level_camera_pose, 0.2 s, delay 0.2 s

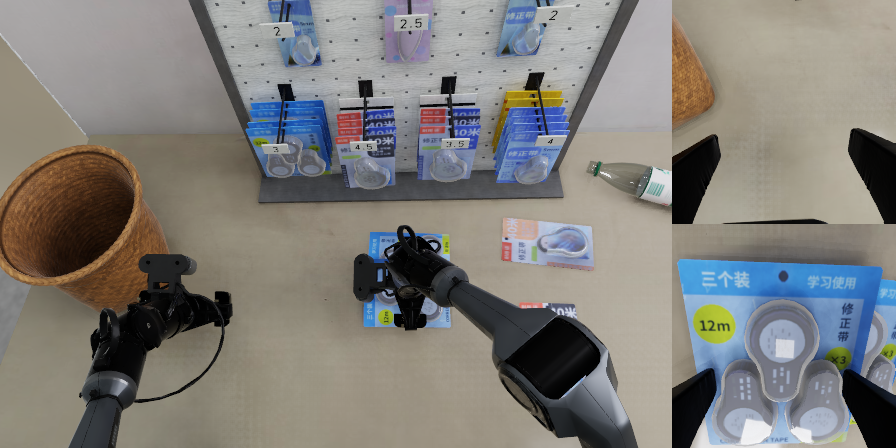R 38 899 350, 1 98 17, 5 -17 98, 99. L -322 783 304, 3 84 55, 100 0 -6, 99. Camera 927, -9 87 48, 99 11 0
R510725337501598517505483598099 L420696326503584555600500494099

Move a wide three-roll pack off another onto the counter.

R510725338501598518505482598059 L420696326504584555600500494100
